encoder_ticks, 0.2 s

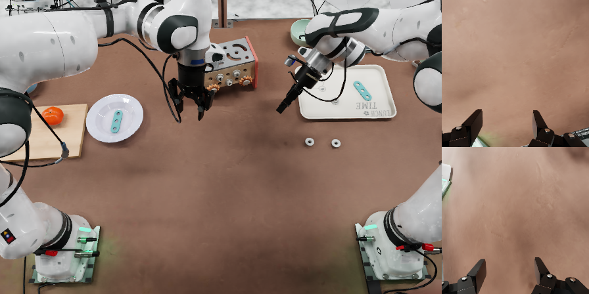R joints 22 20 -3 -121 49 114 -70, 417 -201 124, -42 56 -71, 69 -31 -66, 66. L joints -47 13 0 -102 -11 96 -20, 318 105 255, -37 11 -92, -42 -91 6, 65. Camera -188 -2 1049, 44 2 -90, -1 -100 -2
2302,2272,2016,676,2609,3340,1253,66,1510,2197,2043,882,1925,3139,1822,65

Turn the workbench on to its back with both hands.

2261,2310,2026,706,2665,3301,1153,66,1540,2225,2040,897,1866,3136,1912,65
